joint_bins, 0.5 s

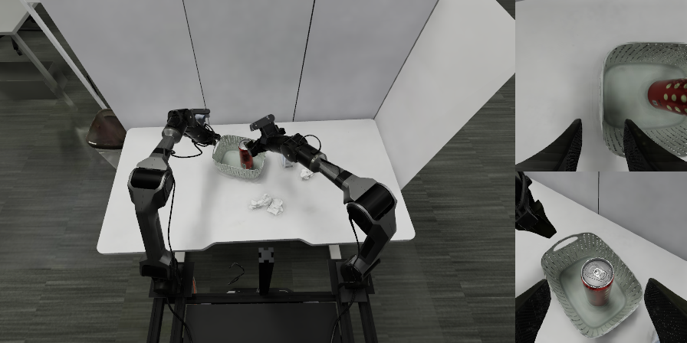R joints 38 102 -82 -1 22 0, 410 8 254, 63 50 -60, 62 -79 0, 80. L joints -9 116 -101 -13 60 12, 475 193 155, 27 -23 -93, -28 -95 16, 35. Camera -178 8 1007, 52 0 -86, -2 -100 -1

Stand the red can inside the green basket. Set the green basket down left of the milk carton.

done
